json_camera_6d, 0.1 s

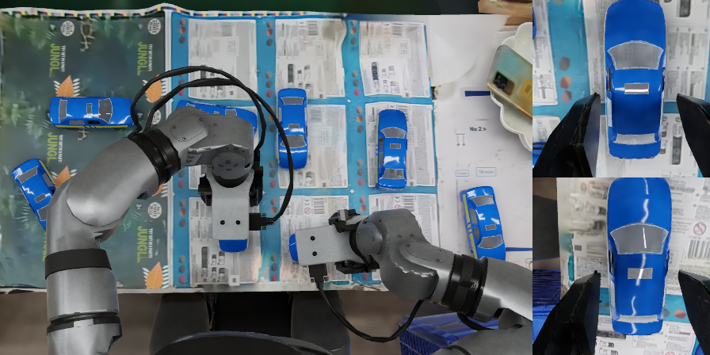R 104 97 820, -25 17 95, -13 -98 14, 54. L -51 36 823, -3 45 89, -100 0 -4, 54. Camera 865, 3 -13 -99
{"right": {"position": [0.104, 0.097, 0.820], "rotation": [-0.959, 0.092, -0.268, -0.132, -0.982, 0.136], "gripper": 0.054}, "left": {"position": [-0.051, 0.036, 0.823], "rotation": [0.019, 0.893, -0.449, -0.999, 0.001, -0.040], "gripper": 0.054}}

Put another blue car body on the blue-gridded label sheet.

{"right": {"position": [0.104, 0.097, 0.821], "rotation": [-0.959, 0.095, -0.267, -0.136, -0.981, 0.136], "gripper": 0.042}, "left": {"position": [-0.053, 0.036, 0.825], "rotation": [0.021, 0.893, -0.449, -0.999, 0.000, -0.046], "gripper": 0.057}}
